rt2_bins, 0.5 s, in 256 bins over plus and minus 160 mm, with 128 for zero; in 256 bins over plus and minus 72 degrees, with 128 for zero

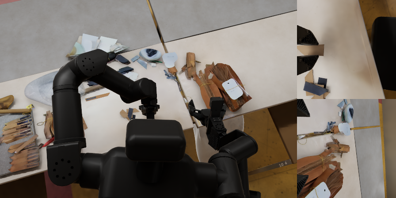R 374 -222 205, 80 12 -59, 14 -99 -1, 108. L 330 22 46, 2 0 -100, -15 99 0, 22. Camera -45 8 1295, 34 2 -94, 10 -99 2

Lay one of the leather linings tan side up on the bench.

0 128 128 128 128 128 128 0 128 126 124 128 128 118 226
